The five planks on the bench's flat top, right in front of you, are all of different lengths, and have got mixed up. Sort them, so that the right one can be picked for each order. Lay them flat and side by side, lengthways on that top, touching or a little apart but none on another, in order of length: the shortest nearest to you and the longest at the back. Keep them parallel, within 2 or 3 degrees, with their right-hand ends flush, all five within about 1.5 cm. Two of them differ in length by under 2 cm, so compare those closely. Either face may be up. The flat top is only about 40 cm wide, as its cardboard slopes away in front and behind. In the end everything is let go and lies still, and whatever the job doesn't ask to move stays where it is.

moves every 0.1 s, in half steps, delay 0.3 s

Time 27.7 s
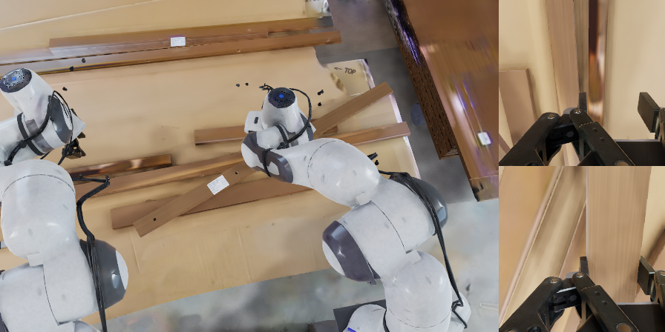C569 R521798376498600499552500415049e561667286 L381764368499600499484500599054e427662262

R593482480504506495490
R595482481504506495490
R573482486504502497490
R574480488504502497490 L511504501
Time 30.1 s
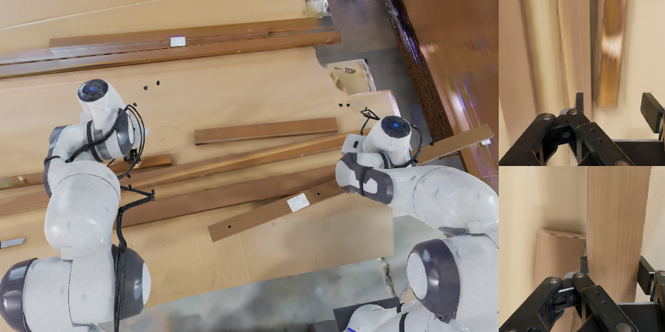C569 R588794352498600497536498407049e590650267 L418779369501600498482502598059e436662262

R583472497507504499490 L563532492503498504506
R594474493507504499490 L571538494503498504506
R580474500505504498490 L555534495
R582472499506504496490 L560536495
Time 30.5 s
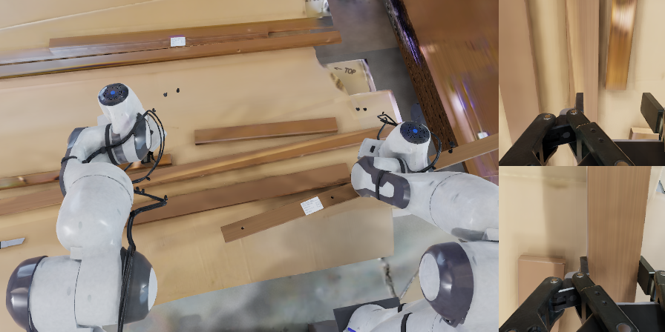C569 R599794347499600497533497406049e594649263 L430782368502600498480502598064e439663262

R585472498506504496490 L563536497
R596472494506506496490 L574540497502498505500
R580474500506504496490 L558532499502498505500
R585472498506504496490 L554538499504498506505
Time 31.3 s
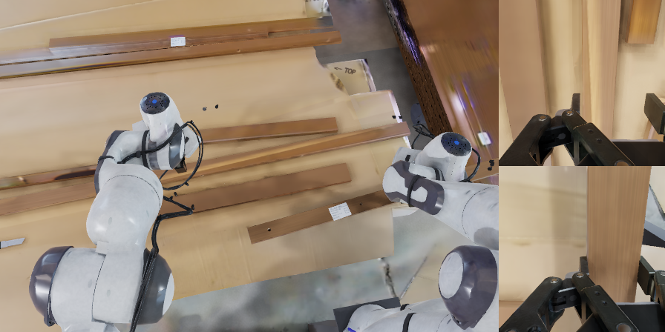C569 R621793340498600497527498404049e600648258 L451791367501600498479502598069e445666265

R593472495504504495490 L522548506
R603472493504506495490 L518552509
R587472499504504495490 L514542509
R594470498504504495490 L511540510
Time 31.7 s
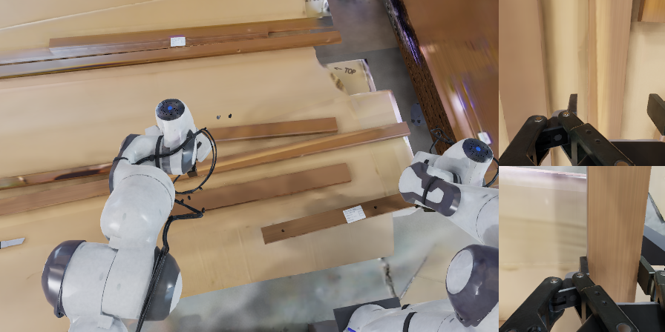C569 R632792336498600498524498403049e602648257 L457797367501600498479502598070e448668267

R602470499504506495490 L507536508
R614468498504506495490 L506536510
R598470504503506495490 L505530509
R595470505503506495490 L505520509
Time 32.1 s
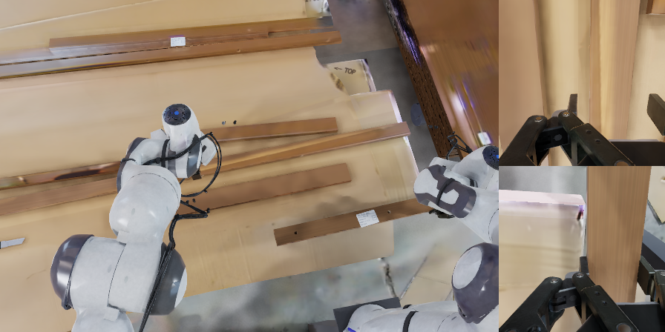C569 R642792332497600498522499402049e604648256 L459803367500600498479502598070e449671269

R588474506500506496490 L503512508
R585476507500506496490 L503508508
R584478509500506496490 L504506506
R579480511498506495490 L502506505
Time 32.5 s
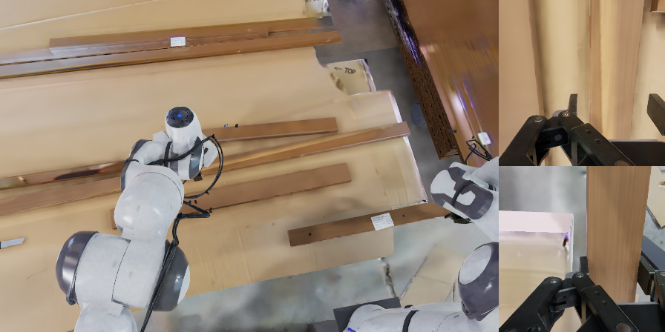C569 R652791329498600500519500402049e606648255 L459806367499600498479502598070e450672271

R571482513498504495490 L503506504
R566484515496504494490 L502506501
R563486516496502494490 L503504499
R564486515496504494490
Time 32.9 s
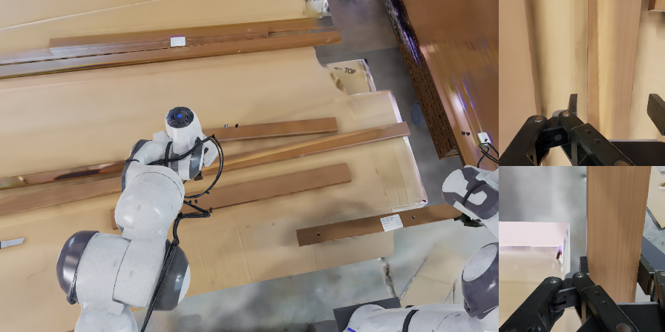C569 R657790327497600501517502402049e606648254 L459806368499600499479500598070e450673271

R564484515496504494490
R565484513496504494490
R562484514498502495490
R557484516498502495490
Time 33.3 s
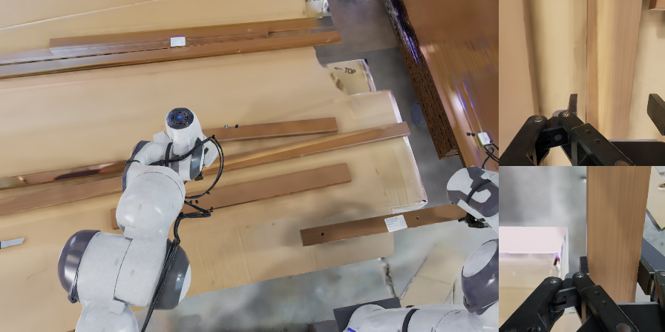C569 R660790326497600501517501401049e607648255 L460807368500600500478500598070e451673271

R551484518498502495490 L496498498
R548484520496502494490 L496498498
R545484521496502494490 L496498498
R545484521496502494490 L496498498
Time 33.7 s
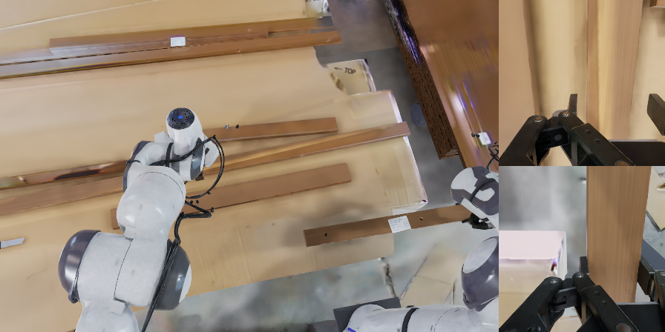C569 R662790325497600501517502401049e607649256 L460807368500600500478500598070e451673271

R545484521497502492490
R542484520499502493490
R534488518
R520490514
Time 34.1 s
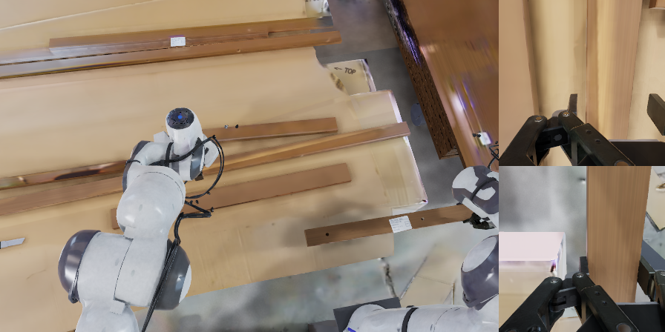C569 R664790325497600500516501401049e607649257 L460807368500600500478500598070e451673271

R507494508
R498498504
R493500501
R494500499
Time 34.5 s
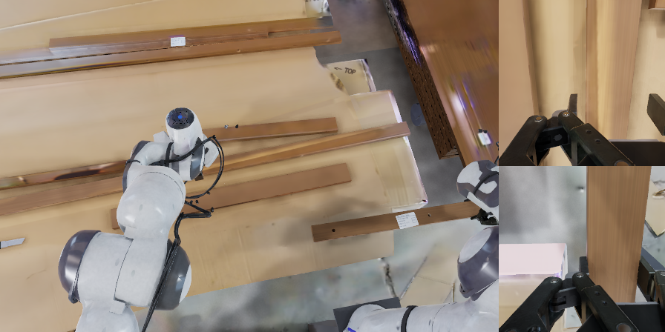C569 R669788328500600499515499401049e606649260 L460807368499600500478500598070e451673271

R494500499
R495500497
R495500497
R495500497 L501508503
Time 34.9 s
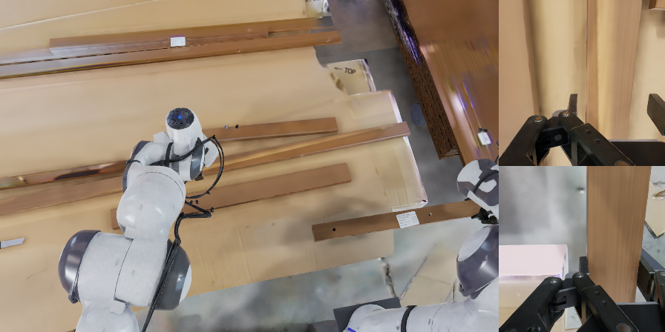C569 R669788328500600499516499401049e606649260 L460807368499600500478500598070e451673271

R495500497 L503518508
R496498498 L503526508
R496498500 L503534508
R497496501 L503540508
R497496501 L505544509
R497496501 L505534504
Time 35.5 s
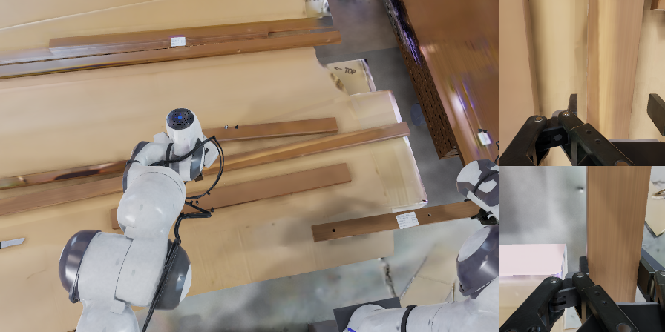C569 R668789327500600499516499401049e606649260 L459808368499600500478500598070e451674271

R497496501 L504522502
R497496501 L504514502
R499496502 L505508504
L505508504
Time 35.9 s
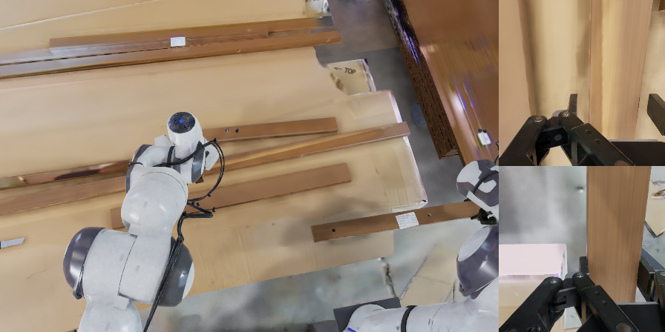C569 R668789327500600499516499401049e606649260 L459812367499600500478500598070e452675273

L505508504
L505508504
L505508504
L505508504
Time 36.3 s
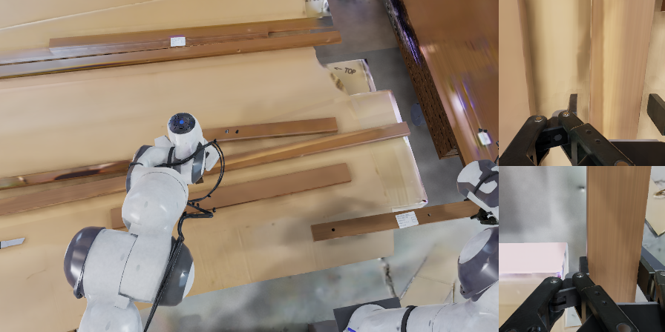C569 R668788328499600500515500401049e606649259 L459812367499600500478500598070e452675273

L503508504
L498506504
L497504505
L497502505500502500460
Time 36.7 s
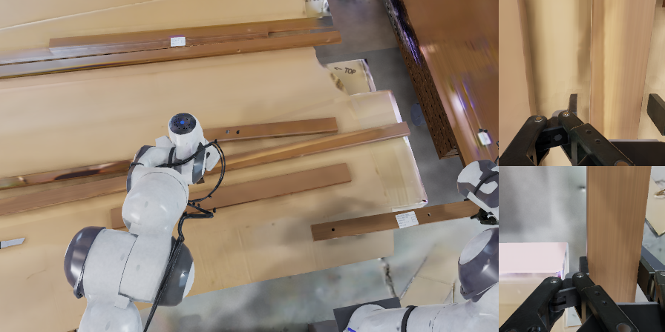C569 R668788328499600500515500401049e606649259 L460812367499600500478500598070e452676273

L500500504500502500460
L502498505500502500460
L503498504500502500460
L502500501498502499460
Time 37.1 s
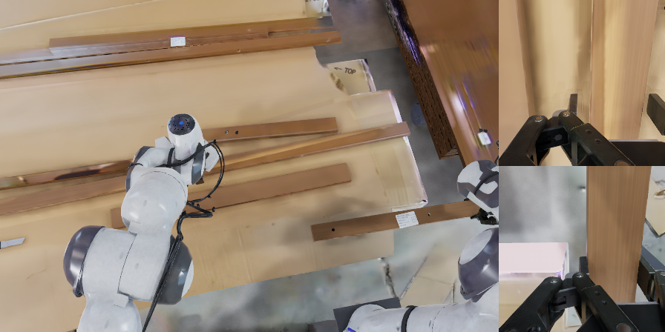C569 R668788328500600500516500401049e606649259 L459813367500600500478500598054e451676273

L502500501498500499460
L502500501498502499460
hold
hold
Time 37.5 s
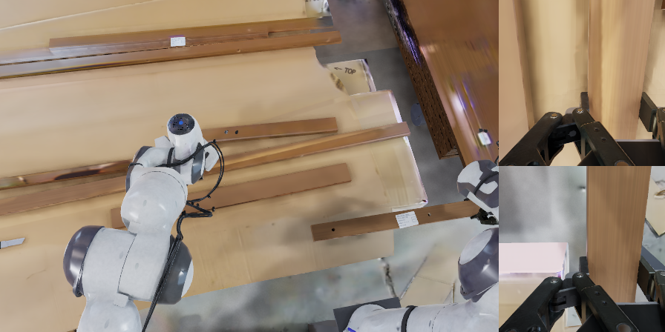C569 R668788328500600500516500401049e606649259 L459813368500600500478500598050e451676273

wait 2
L503488499
L503478499
L503450499
L502424496
L500390496
L498360495
L485356504
L468366512
L444398529
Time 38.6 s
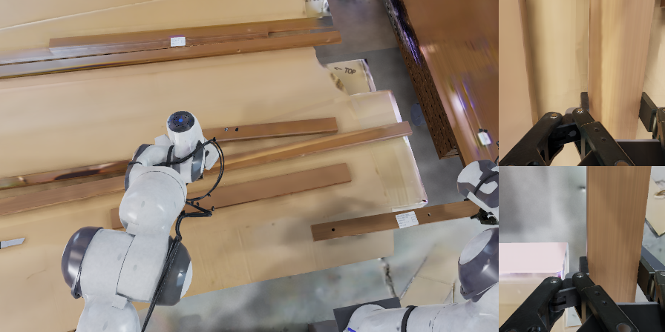C569 R668788328500600500516500401049e606649259 L460808367501600499478501598050e450674272

L426428545
L434452542502502505490
L432464550501504507490
L433470559499504506490
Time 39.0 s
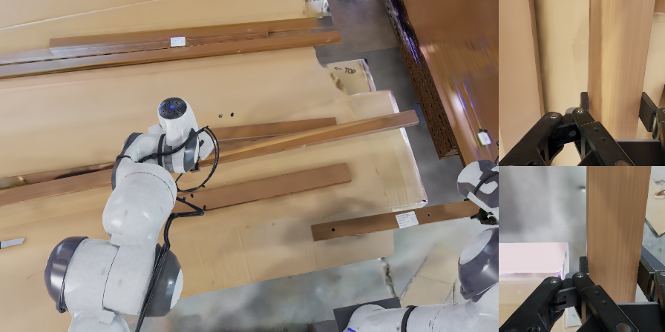C569 R668788328500600500516500401049e607649259 L458796370502600499478501598050e447669268

L429470566499504506490
L422468576500504504490
L420468582502504505490
L420466582502504505490
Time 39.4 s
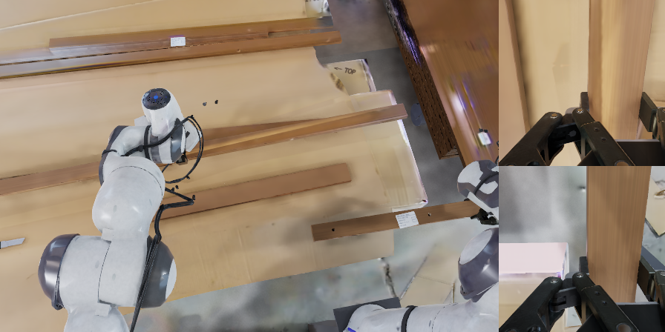C569 R668788328500600500515500401049e607649259 L447795376502600499479501598050e443672272

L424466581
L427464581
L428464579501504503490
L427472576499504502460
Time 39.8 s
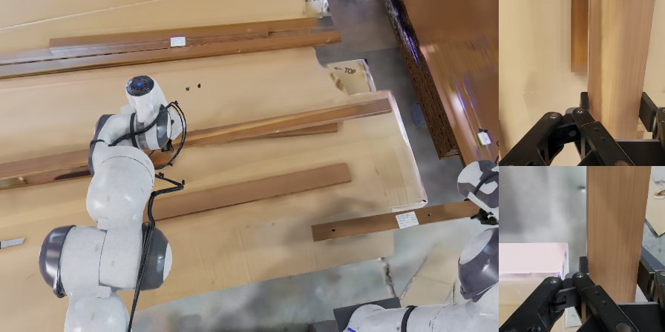C569 R668788328500600500516500401049e607649259 L435795386501600499481501598050e440678278

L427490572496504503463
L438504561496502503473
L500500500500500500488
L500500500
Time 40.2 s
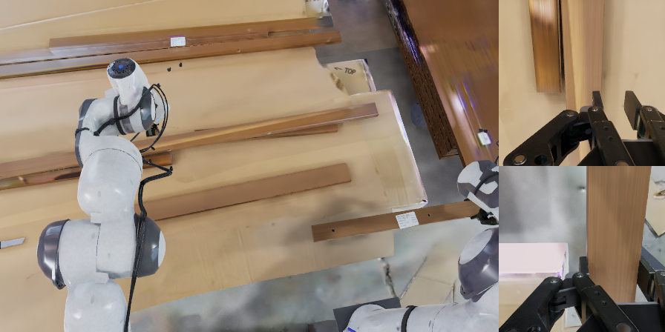C569 R668788328500600500516500401049e607649259 L423790397501600501482499598012e435684282

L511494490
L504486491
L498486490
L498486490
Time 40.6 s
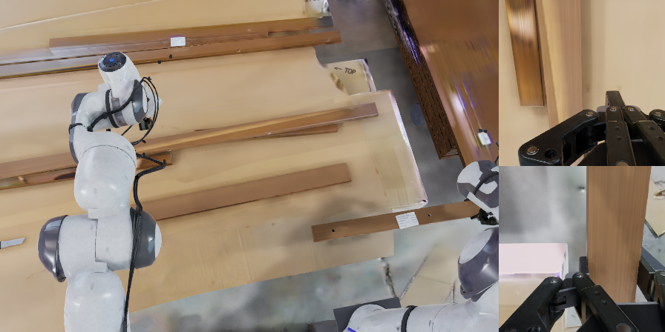C569 R668788327500600500516500401049e606649259 L421792400502600501483499599000e433688285

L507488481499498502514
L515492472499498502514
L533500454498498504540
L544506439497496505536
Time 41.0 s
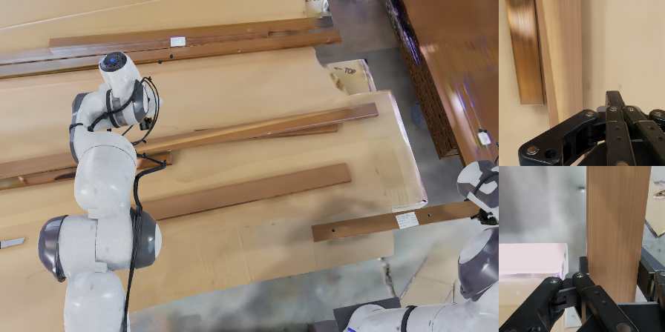C569 R668788327500600500516500401049e606649259 L421792400502600501483499599000e433688285

L545506437497496505534
L537512440497494507540
L524514449497494507530
L513516458498494508522
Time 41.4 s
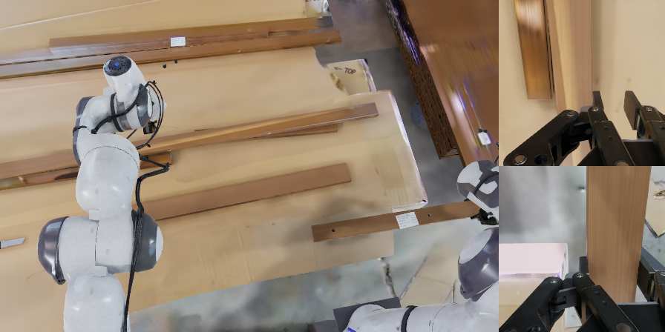C569 R668788328500600500516500401049e606649259 L427794396502600501484500599040e435685283

L506514463498494508513
L502510468498496508500
L499508473498496508500
L497506479499496506500
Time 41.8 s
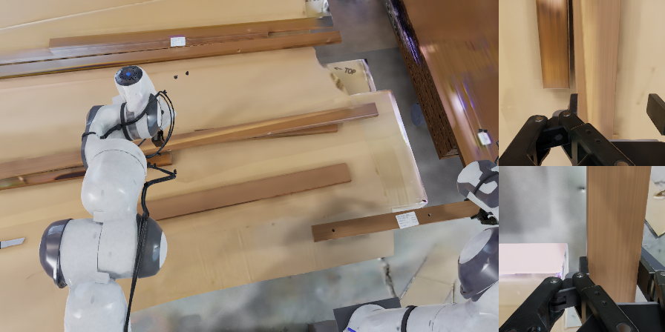C569 R668788328500600500516500401049e606649259 L431797391502600500483500598070e437682281

L495508482499496506500
L496510485499496506500
L498508486499496506500
L499504488499496506500
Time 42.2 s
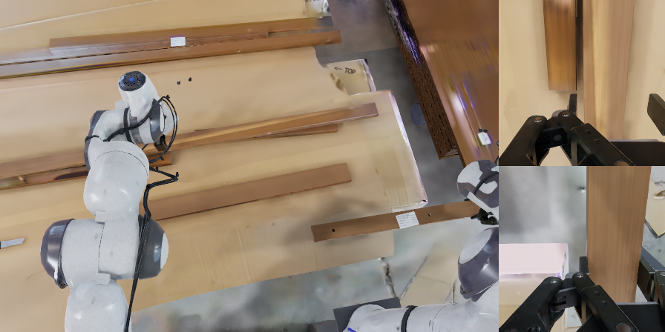C569 R668788328500600500516500401049e606649259 L432799390502600500482501598070e438682281

L498500490499496506500
L497498492499496506500
L495498491501496507500
L495498491501496507500
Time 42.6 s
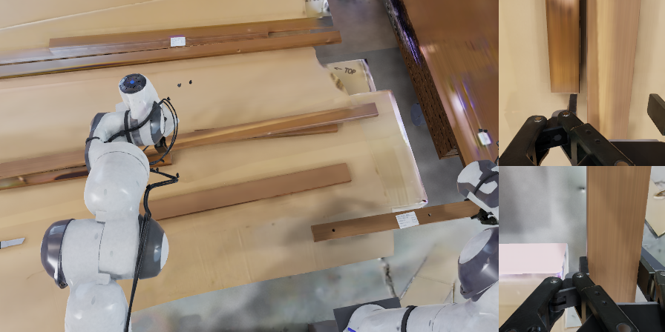C569 R668788328500600500516500401049e606649259 L432801389502600499482501598070e438682281

L497498492499498506500
L497496492
L496494494
L495494496
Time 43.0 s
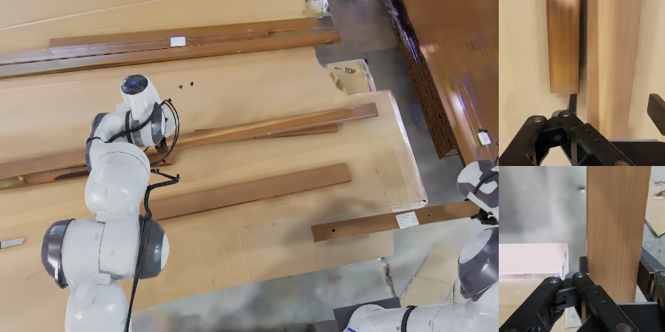C569 R668788328500600500516500401049e606649259 L432801388500600500481500598070e438682281

L495496496
L496498498
hold
hold
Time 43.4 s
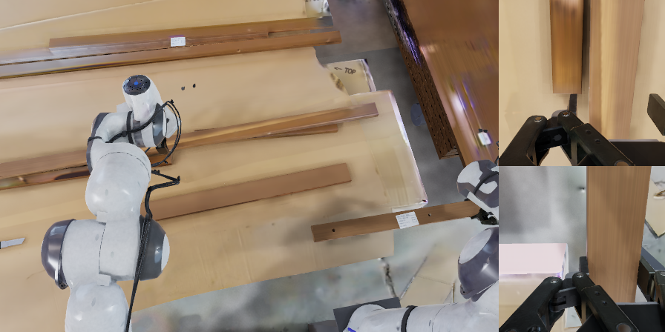C569 R668788328500600500516500401049e606649259 L431800388499600500481500598070e438681281

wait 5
L499512506
L501524512
L500532513
L502540514
L501542516
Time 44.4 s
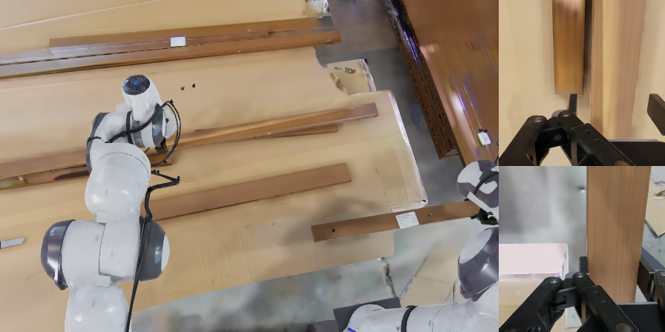C569 R668788328500600500516500401049e606649259 L431801387499600499481501598070e438681281

L503542521
L504530520
L504518515
L506510516
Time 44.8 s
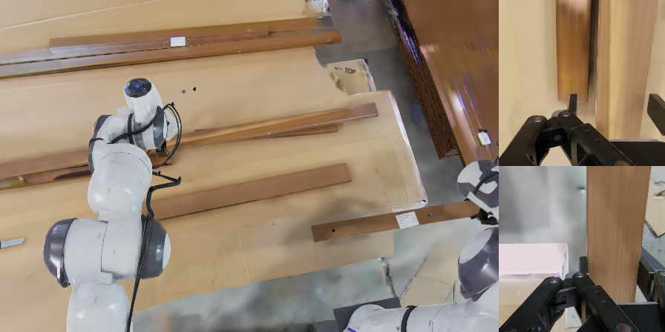C569 R668788328500600500516500401049e606649259 L431805386498600497481502598070e439683282

L506506516
L506506516
L506506516
L506506516
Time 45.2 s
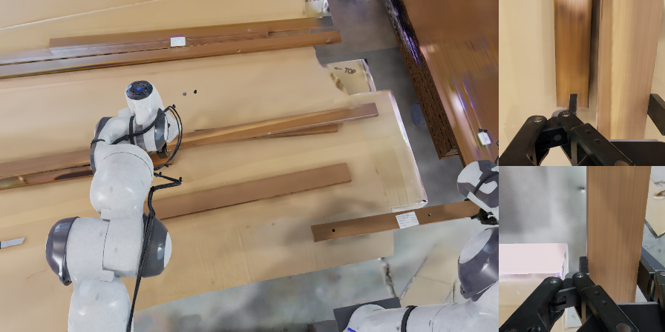C569 R668788328500600500516500401049e606649259 L431807386498600497481502598070e439684282

L505506513
L504506511
L501506507
L499504506
L499500506
